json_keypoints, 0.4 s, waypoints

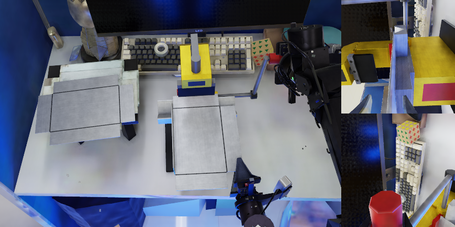R 560 -218 319, 77 1 -64, -64 -1 -77, 24. L 370 -113 154, 99 12 1, 1 1 -100, 30. Camera 3 3 1011, 52 5 -85, -2 -100 -7
{"right": {"points": [468.3, -219.1, 395.6, 574.5, -218.2, 335.5, 546.1, -218.5, 301.7]}, "left": {"points": [250.8, -127.3, 153.5, 370.0, -112.3, 129.5, 369.8, -113.0, 179.1]}}

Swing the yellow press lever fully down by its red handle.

{"right": {"points": [427.4, -220.0, 389.8, 501.4, -219.0, 294.8, 484.6, -219.1, 283.9]}, "left": {"points": [196.1, -83.3, 150.9, 314.4, -103.4, 123.4, 314.3, -103.9, 178.6]}}
